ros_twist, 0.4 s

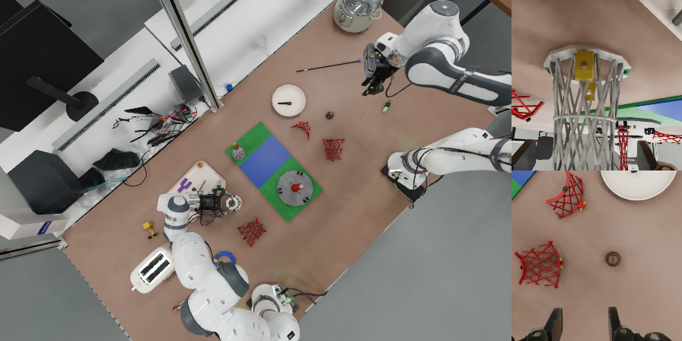R 438 -459 348, -1 13 -99, 69 -72 -10, 42. L 486 314 82, -60 -63 -49, 74 -67 -4, 84. Camera 409 205 1181, 10 -9 -99, -68 -74 0

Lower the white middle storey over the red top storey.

right_twist: {linear: {x: 0.000, y: 0.000, z: 0.000}, angular: {x: 0.00, y: 0.00, z: 0.00}}
right_gripper: {position: 0.042}
left_twist: {linear: {x: -0.002, y: -0.001, z: -0.001}, angular: {x: 0.00, y: 0.00, z: 0.00}}
left_gripper: {position: 0.085}
